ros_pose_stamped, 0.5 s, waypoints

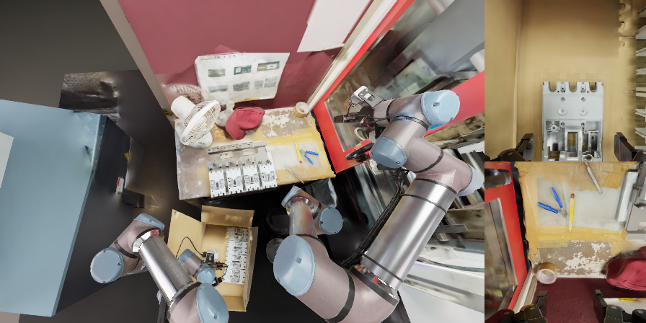R 381 -516 415, 48 0 -87, -1 100 -1, 54. L -147 125 -249, 0 0 -100, -25 -97 0, 88. Camera 76 -3 974, 31 -14 -94, -17 -98 8
right_pose: {position: {x: 0.3808, y: -0.5163, z: 0.4152}, orientation: {x: -0.008, y: 0.968, z: -0.004, w: 0.250}}
right_gripper: {position: 0.0542}
left_pose: {position: {x: -0.1471, y: 0.1253, z: -0.2492}, orientation: {x: 0.992, y: -0.127, z: 0.001, w: 0.001}}
left_gripper: {position: 0.0876}

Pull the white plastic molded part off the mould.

left_pose: {position: {x: -0.1894, y: 0.1009, z: -0.0785}, orientation: {x: 0.992, y: -0.126, z: 0.001, w: 0.000}}
